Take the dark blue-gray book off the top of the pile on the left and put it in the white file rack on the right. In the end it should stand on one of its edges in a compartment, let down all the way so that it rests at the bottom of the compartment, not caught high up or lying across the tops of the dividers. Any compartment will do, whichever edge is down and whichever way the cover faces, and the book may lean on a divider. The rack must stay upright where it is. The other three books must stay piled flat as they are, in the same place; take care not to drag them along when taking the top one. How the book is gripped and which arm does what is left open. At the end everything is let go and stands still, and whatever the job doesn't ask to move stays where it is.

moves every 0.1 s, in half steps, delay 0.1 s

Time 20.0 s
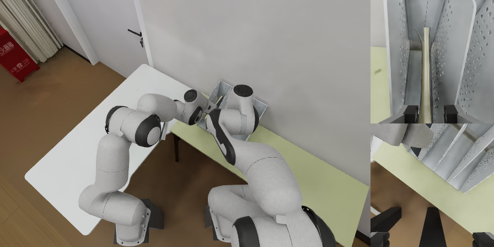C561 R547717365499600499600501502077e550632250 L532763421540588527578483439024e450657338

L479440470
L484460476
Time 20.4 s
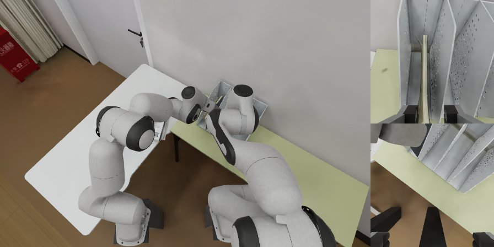C561 R547717365499600499600501502077e550632250 L529753417539588527578484439024e446650332

hold
hold
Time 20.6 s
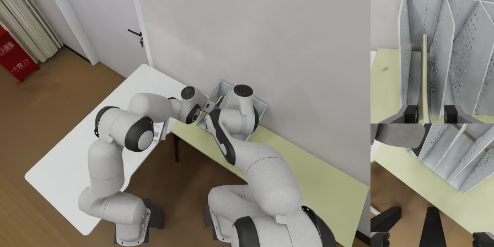C561 R547717365499600499600501502077e550632250 L529753416539588527578484439024e446649331

hold
L502496504
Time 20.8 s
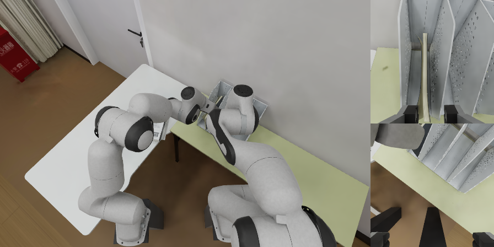C561 R547717365499600499600501502077e550632250 L528753416539588526578484439024e446649331

L502496504
L502496504
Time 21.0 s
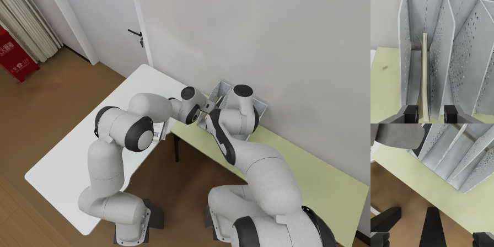C561 R547717365499600499600501502077e550632250 L528753416539588526578483440024e446649331

L504498504
L504498504
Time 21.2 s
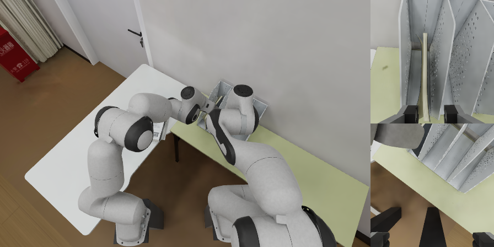C561 R547717365499600499600501502077e550632250 L528753416539588526578483440024e446649331

L504498504
L504500504
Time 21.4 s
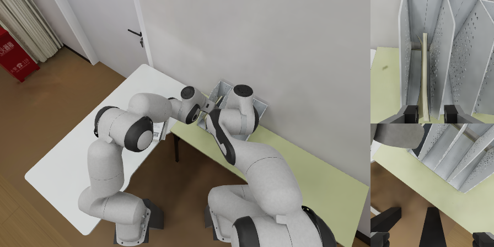C561 R547717365499600499600501502077e550632250 L528753416539588526578483440024e446649331

L504500504
hold
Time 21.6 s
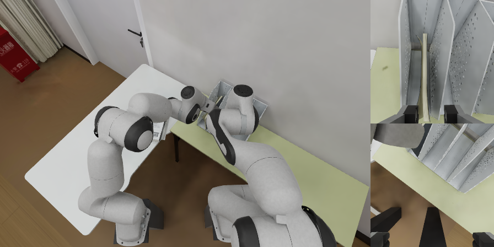C561 R547717365499600499600501502077e550632250 L529753416539588526578483439024e446649331

hold
hold
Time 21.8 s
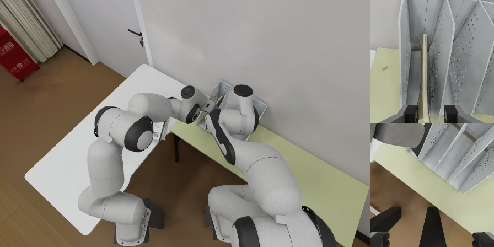C561 R547717365499600499600501502077e550632250 L529752416539588526578483439024e446649331

L502504500
L502504500
L502504500
L502504500
L502504500
L502504500
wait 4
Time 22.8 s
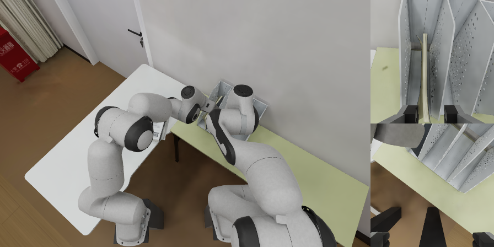C561 R547717365499600499600501502077e550632250 L529753416539588526578483439024e446649331

hold
hold
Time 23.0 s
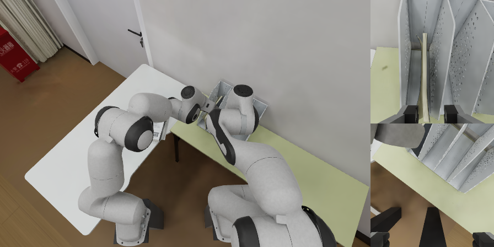C561 R547717365499600499600501502077e550632250 L529753416539588526578483439024e446649331

hold
hold
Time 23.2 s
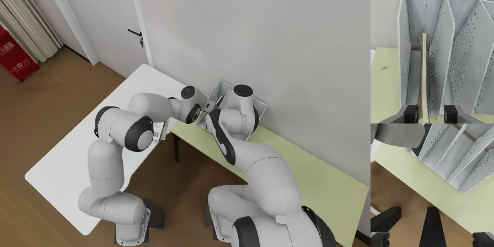C561 R547717365499600499600501502077e550632250 L529753416539588526578483439024e446649331

hold
hold
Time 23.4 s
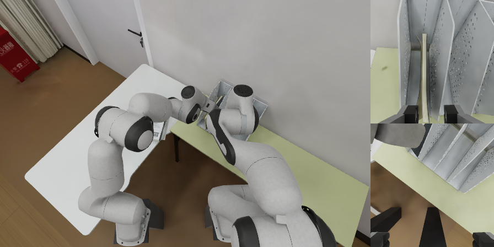C561 R547717365499600499600501502077e550632250 L529753416539588526578483439024e446649332

hold
hold
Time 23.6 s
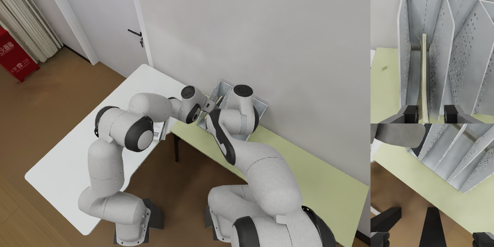C561 R547717365499600499600501502077e550632250 L529753416539588526578483439024e446649332

hold
hold
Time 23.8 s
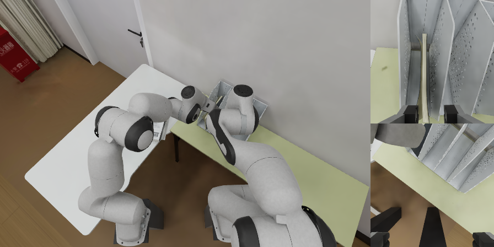C561 R547717365499600499600501502077e550632250 L529753416539588526578483439024e446649332

hold
hold
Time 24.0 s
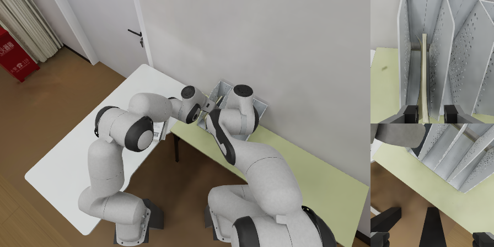C561 R547717365499600499600501502077e550632250 L529753416539588526578483439024e446649332

done
